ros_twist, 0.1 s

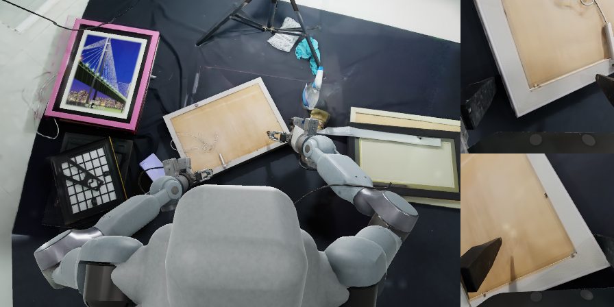R 541 -179 41, 47 34 -81, 7 -93 -35, 101. L 369 120 40, 43 -28 -86, 14 -92 37, 101. Camera 8 14 1490, 29 0 -96, 4 -100 1

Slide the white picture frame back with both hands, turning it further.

right_twist: {linear: {x: -0.119, y: 0.027, z: 0.000}, angular: {x: -0.01, y: 0.02, z: -0.07}}
right_gripper: {position: 0.101}
left_twist: {linear: {x: 0.114, y: 0.101, z: -0.003}, angular: {x: 0.04, y: -0.09, z: -0.15}}
left_gripper: {position: 0.101}
